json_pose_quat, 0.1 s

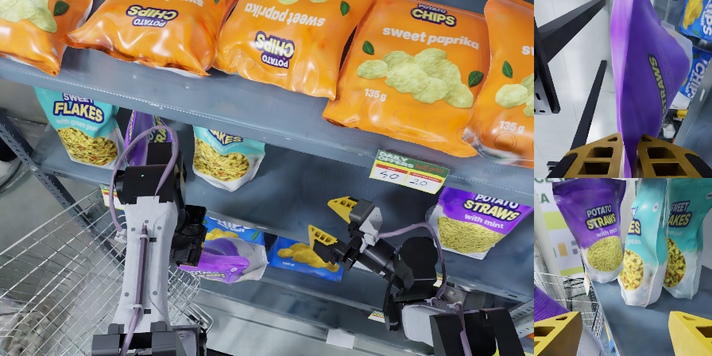R 287 33 170, 38 92 -1, 92 -38 -5, 56. L 167 237 158, -2 -18 -98, 100 7 -3, 4. Camera -92 34 1059, 43 12 -89, 27 -96 0
{"right": {"position": [0.287, 0.033, 0.170], "rotation": [0.403, -0.600, -0.381, -0.576], "gripper": 0.056}, "left": {"position": [0.167, 0.237, 0.158], "rotation": [0.053, 0.680, 0.728, -0.071], "gripper": 0.004}}

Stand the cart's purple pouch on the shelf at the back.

{"right": {"position": [0.228, 0.035, 0.161], "rotation": [0.430, -0.547, -0.457, -0.555]}, "left": {"position": [0.167, 0.193, 0.131], "rotation": [0.090, 0.701, 0.697, -0.122], "gripper": 0.000}}
